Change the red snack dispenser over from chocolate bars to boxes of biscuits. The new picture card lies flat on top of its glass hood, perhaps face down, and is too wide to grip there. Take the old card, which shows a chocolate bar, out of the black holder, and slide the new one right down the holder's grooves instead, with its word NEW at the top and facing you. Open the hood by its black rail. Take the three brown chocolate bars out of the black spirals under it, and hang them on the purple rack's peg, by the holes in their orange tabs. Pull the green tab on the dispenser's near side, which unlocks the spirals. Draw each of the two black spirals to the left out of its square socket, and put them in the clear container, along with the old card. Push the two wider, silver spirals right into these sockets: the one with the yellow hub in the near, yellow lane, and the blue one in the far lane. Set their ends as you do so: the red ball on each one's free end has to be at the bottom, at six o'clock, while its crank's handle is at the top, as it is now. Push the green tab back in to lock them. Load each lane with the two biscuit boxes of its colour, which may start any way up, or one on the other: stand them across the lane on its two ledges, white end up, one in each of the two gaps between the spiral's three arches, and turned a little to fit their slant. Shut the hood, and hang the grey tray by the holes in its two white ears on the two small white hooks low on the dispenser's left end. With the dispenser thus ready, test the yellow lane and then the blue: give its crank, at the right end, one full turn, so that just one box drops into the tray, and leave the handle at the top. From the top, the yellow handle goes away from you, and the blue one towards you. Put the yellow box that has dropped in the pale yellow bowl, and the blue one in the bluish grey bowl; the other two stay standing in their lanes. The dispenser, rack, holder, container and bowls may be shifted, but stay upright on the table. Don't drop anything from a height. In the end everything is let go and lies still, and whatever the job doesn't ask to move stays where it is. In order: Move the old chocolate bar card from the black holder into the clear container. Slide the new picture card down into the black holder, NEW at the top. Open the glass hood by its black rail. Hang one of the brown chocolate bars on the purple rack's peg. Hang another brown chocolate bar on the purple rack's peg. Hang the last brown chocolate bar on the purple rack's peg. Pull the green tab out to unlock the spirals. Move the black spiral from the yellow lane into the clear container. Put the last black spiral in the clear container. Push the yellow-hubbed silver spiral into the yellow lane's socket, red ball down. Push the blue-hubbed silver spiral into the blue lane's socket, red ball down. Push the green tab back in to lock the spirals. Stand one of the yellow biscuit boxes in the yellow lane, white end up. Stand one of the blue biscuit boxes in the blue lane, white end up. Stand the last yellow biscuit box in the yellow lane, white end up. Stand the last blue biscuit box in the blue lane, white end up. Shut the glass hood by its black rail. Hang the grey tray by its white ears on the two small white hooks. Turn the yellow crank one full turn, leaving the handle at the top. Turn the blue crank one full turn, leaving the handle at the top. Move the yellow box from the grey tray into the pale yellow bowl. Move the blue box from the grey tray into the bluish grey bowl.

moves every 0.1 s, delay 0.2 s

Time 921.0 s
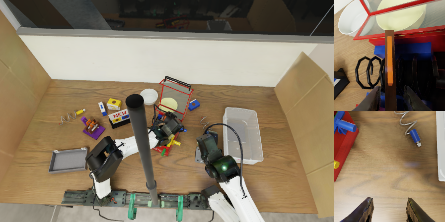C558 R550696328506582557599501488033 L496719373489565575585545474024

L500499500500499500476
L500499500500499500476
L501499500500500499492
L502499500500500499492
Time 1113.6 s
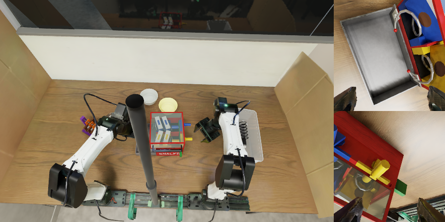C558 R544708346456590499543520412054 L468711354537588529591472470069

R493508508482530511500 L491504495
R491510506486523509500 L494502496
R488514502491515506500 L496502498
R486519497492509505500 L497501500
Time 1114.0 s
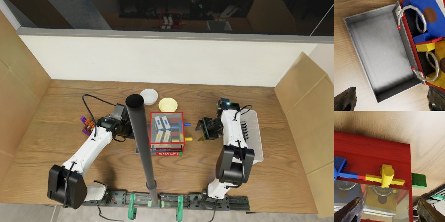C558 R542710349447585499510505401054 L466711353536589529591474469069

R489516494493505504500 L498501500
R491510493494503503500
R494507494496502503500
R494506494497501503500
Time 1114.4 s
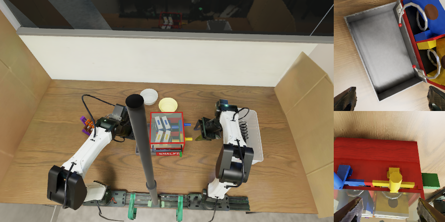C558 R541713350445584500502501400054 L466712352535589529591474468069

R494506494497500502500
R495505494497500502500
R496504495
R497502497
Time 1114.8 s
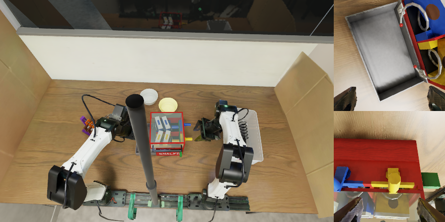C558 R540714349444583499501499400054 L466712353535589529591475468069

R498501499
hold
hold
hold
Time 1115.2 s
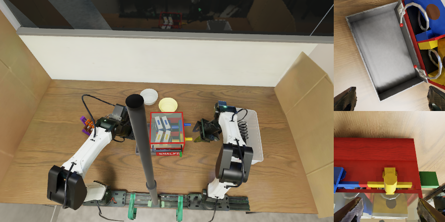C558 R539714349443582498501498400054 L466712353535589529591475468069

R497505500
R494509500
R492512498
R491512498
R491512498
